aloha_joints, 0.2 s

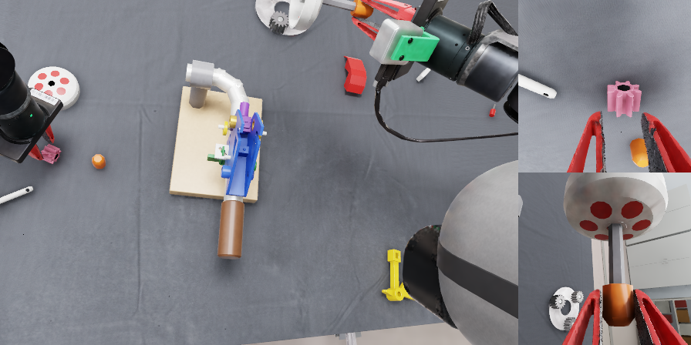R joints 39 136 -44 -69 -55 7, 492 -70 337, 72 60 -34, 49 -9 87, 20. L joints -23 126 -82 10 74 -106, 420 373 53, -4 -7 -100, 88 -47 0, 26. Camera 153 198 700, 31 -25 -92, -10 -97 24
[-0.399, 2.195, -1.429, 0.173, 1.287, -1.854, 0.28, 0.675, 2.369, -0.774, -1.207, -0.960, 0.120, 0.22]

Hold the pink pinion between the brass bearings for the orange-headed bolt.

[-0.390, 2.202, -1.440, 0.179, 1.279, -1.859, 0.27, 0.678, 2.360, -0.785, -1.200, -0.940, 0.112, 0.00]
